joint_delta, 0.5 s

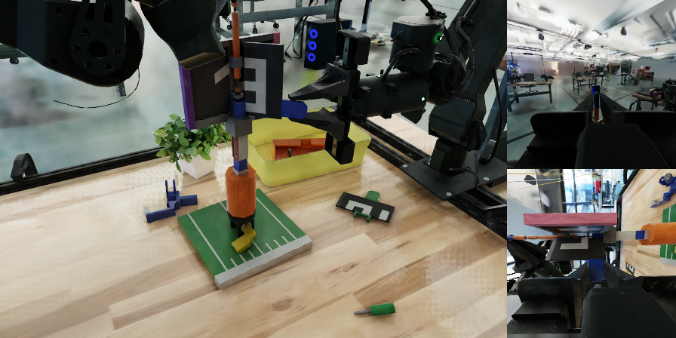R joints 8 69 19 51 16 91, -3 -91 243, 14 99 0, -3 1 -100, 24. L joints -14 103 84 43 -67 21, 43 -22 429, 80 -58 14, -59 -81 2, 8. Camera -391 168 452, 75 -37 -55, -45 -89 0

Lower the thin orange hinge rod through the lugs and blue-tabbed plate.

R500500500500500500476 L500508459553502505492
